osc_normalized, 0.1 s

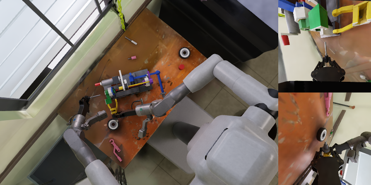R 429 177 52, 58 65 -49, 17 49 85, 34. L 607 207 60, 39 -61 -69, -57 43 -70, 16. Camera 368 78 1330, 3 -6 -100, -78 -62 1

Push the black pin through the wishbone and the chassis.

[0.026, -0.010, -0.008, 0.000, 0.000, 0.000, 1.00, 0.000, 0.000, 0.000, 0.000, 0.000, 0.000, 1.00]
